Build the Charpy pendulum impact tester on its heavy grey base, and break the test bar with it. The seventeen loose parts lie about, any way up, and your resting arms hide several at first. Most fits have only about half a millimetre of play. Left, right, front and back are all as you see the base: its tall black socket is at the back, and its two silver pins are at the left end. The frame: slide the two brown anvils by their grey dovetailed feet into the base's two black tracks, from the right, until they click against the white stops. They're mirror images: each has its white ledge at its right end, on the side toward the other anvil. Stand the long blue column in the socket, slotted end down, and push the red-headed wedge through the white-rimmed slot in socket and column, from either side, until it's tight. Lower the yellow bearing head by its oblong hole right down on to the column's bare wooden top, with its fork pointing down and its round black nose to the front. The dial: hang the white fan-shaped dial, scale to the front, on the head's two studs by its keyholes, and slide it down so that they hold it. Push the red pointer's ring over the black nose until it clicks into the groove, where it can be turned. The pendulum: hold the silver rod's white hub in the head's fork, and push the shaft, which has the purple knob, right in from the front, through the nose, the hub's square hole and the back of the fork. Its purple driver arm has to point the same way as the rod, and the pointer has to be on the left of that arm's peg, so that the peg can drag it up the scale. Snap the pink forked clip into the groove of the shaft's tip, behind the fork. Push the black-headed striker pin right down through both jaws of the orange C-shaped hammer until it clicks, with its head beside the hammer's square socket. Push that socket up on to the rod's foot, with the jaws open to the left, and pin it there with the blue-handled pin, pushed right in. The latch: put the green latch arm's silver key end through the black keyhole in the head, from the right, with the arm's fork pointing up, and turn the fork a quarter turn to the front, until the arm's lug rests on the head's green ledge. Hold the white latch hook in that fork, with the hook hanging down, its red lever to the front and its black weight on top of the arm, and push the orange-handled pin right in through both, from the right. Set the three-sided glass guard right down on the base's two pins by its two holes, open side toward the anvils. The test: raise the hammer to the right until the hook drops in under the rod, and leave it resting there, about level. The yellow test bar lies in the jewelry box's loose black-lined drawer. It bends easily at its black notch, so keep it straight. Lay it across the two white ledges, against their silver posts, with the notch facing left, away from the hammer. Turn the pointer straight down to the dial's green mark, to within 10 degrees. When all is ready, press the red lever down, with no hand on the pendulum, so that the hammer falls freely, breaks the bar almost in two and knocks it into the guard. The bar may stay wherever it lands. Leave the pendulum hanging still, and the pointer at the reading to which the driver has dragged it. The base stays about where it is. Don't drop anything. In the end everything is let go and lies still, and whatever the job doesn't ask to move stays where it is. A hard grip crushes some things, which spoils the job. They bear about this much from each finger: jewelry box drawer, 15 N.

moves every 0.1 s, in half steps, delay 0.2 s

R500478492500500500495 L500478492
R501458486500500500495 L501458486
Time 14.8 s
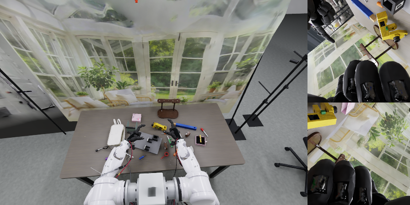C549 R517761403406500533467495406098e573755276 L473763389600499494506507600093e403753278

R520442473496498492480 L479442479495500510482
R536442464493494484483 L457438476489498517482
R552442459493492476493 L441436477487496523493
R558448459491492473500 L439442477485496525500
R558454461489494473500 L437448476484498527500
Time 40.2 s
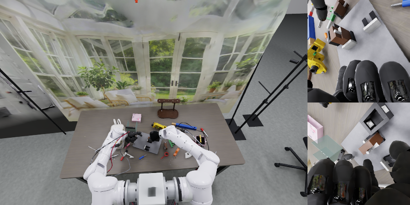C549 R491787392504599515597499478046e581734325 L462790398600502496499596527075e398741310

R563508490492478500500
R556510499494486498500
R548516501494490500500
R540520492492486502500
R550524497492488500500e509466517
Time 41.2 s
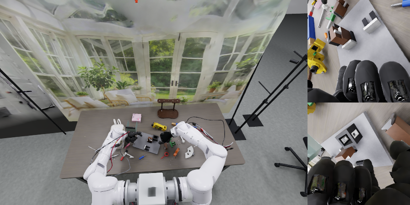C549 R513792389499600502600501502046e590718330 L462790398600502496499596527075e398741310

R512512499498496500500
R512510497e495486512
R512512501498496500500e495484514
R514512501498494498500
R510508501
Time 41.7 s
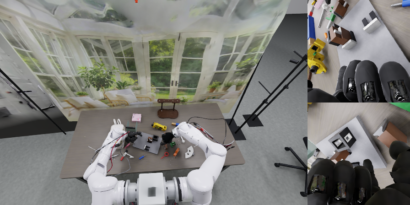C549 R516795388498600500600502506046e589717331 L462790398600502496499596527075e398741310

hold
hold
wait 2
R500506500
R500512500
R500518500
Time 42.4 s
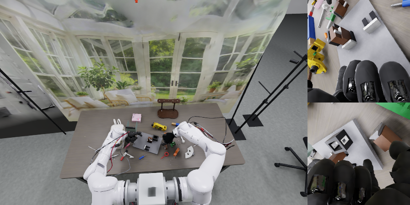C549 R518796388499600500600501508046e588716332 L462790398600502496499596527075e398741310

R500520496
R500516496
R500514496
R500516498
R500518498500502500500
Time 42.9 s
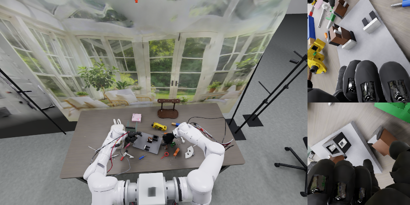C549 R518799388499600500600501508046e587717332 L462790398600502496499596527075e398741310

R500518496
R498514496
R498514498
R498516500
R500520498
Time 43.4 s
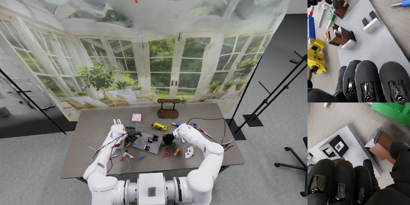C549 R518802388499600500600501507046e587718332 L462790398600502496499596527075e398741310

R500514496
R500514496
R500516498
R500518498
R498514496
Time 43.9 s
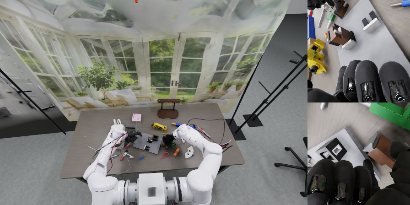C549 R518805388499600500600501507046e585720333 L462790398600502496499596527075e398741310

R498510496498500500487
R500508498498500500487
R500508498500500500495
R500510498
R500508496
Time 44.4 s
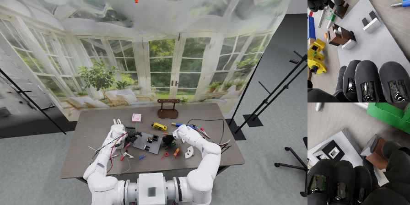C549 R518808388499600500600501507032e584721333 L462790398600502496499596527075e398741310

R500506496
R498504498
hold
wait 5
R500500500500500500469
R500500500500500500469
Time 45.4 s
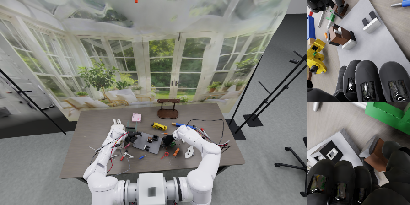C549 R518809388499600500600501507032e583721333 L462790398600502496499596527075e398741310

R500500500500500500484
R500500500500500500483
R500500500500500500483
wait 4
R500476500 L505494488514506505482
R500454500 L507486478528512510482
R492442498502512508490 L510484470533516512493
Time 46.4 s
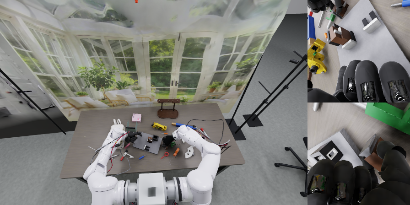C549 R518808387499600500600501507020e584721332 L462790397600503496499596529070e397741310

R484446491503526514490 L508484472533516514500
R483466477503532516490 L508484470533516514500
R481478473501532518490 L510484470533516514500
R479482473497534516490 L510486469531516512500
R481482473495534516490 L512486469531516512500
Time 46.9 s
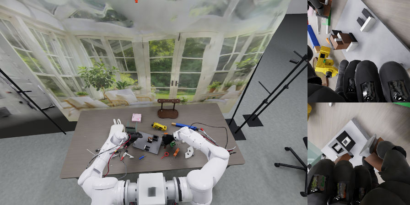C549 R515798386491600502599509489020e593720325 L464786392598517486494583556057e392740302

R479482473493534516490 L510486469531514514500
R479484473491534514490 L512486469533514514500
R478484473487532511490 L510486467533516512500
R478482473485532511490 L510486467531516512500
R479482477483532509490 L510488469531516514500
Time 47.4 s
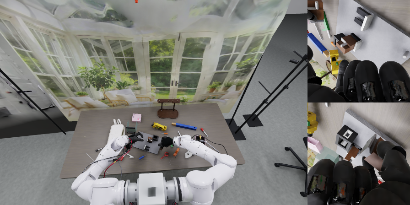C549 R510794380479598502589520458020e600721314 L466782386592533481494562578057e386738294

R479482475479530509490 L512486469531516514500
R477482477475528509490 L512486467531516514500
R477482479476526507490 L510486469531516514500
R477480479474524507490 L510488469531516512500
R477480479472522506490 L510488469531516512500
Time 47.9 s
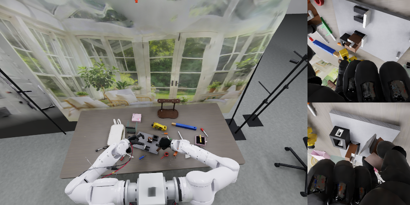C549 R505791375472596492573516434020e602722309 L468778380586548482498538592057e381735289

R477480481470520506490 L510488467531514514500
R475480483468516506490 L510486467531514514500
R475480483468514506490 L512486467531516512500
R477478487468512506490 L512488469531516512500
R477476487466510506490 L510488469531516514500
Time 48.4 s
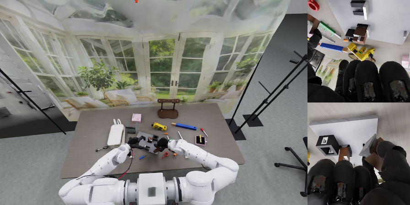C549 R500788369464588470557495418020e601723310 L470774372576564489509507599057e376729284

R479478489466508504490 L510488469531516514500
R478480491466504504490e479518515 L510486469531516512500
R478480491466502506490e477520517 L510488469531516512500
R478480491463500508490 L510488469531514514500
R481482489464496506490 L510488469529514514500
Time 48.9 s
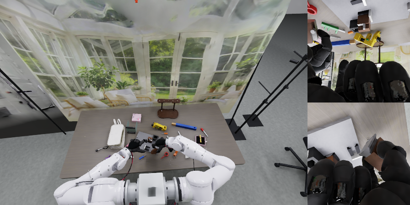C549 R495784364458573446552470420020e598726313 L472770366567574500523479595057e373724281

R488486501482498503490 L507494478516508507500
R488488501484498503490 L505494482516508505500
R488488493478498505490 L505492482520510507500
R488488495478498505490 L505492482518510507500
R494492502490498503490 L503496488510504505500
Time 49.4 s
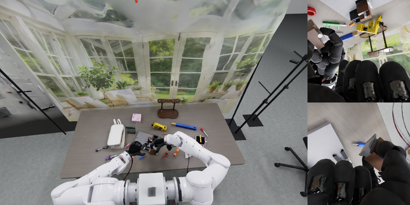C549 R491781361457555428555453431020e593728317 L473767361561579511535461585057e371721279

R496494504 L503496490510504505500
R498494504 L505496486514506505500
R498494504 L505494486516506507500
R498494504 L505494484514506507500
R498496502 L503496490510506503500
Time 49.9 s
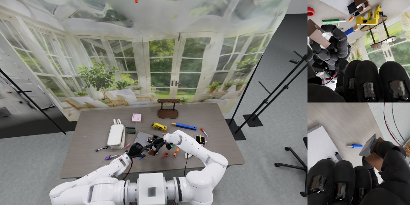C549 R490781360457549424557449435020e591729319 L474765358557580518542453578057e370719279

R500496502 L502500494
hold
hold
hold
hold
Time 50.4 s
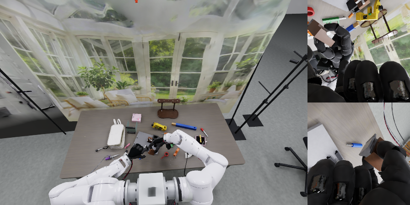C549 R490780361457549424557450435020e591729319 L475764356556580521545449574057e370719278

L510512503
L518524507500498502500
L524528509
L523526511
L516516507
L510512505
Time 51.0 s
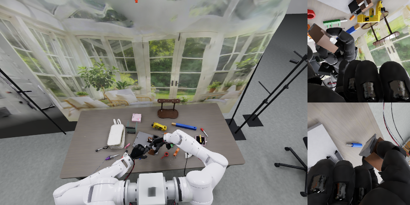C549 R490780361457549424557450435020e591729319 L478769357555581521545450574057e373724279

L508512504
L510514505
L510512505
L506508504
L506508504
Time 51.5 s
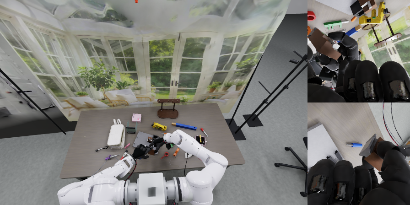C549 R490780361457549424557450435020e591729319 L481772358555580521545450574057e375728280

L508510504
L506508502
L504506502500500500491
L504504502500500500491
L504502502
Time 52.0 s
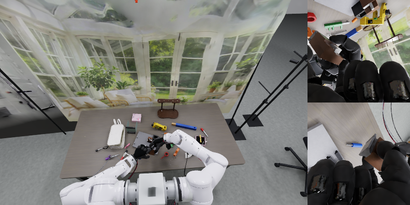C549 R490780361457549424557450435020e591729319 L482774359555581521545450574055e377731280

L504502502
hold
hold
hold
hold
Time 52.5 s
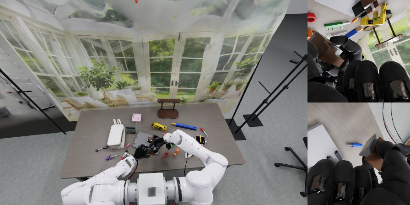C549 R490780361457549424557450435020e591729319 L483775359555580521544450574049e378732280

L500500500500500500460
L500500500500500500460
L500502500500500500466
L500502500500500500466
L500500500500500500466
hold
